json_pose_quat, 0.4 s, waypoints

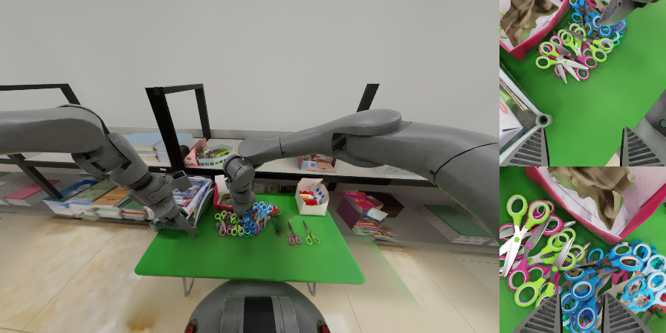R 486 50 104, 28 -4 -96, 61 -77 21, 46. L 369 255 200, 18 -21 -96, -76 -64 0, 82. Base. Camera 41 25 658, 84 1 -54, 0 -100 0
{"right": {"position": [0.486, 0.050, 0.104], "rotation": [0.066, 0.931, 0.335, 0.127], "gripper": 0.046}, "left": {"position": [0.369, 0.255, 0.200], "rotation": [0.058, 0.898, -0.418, 0.127], "gripper": 0.082}, "base": [0.000, 0.000, 0.000]}

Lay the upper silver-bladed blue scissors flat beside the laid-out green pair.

{"right": {"position": [0.493, 0.047, 0.075], "rotation": [0.066, 0.932, 0.335, 0.126]}, "left": {"gripper": 0.084}}
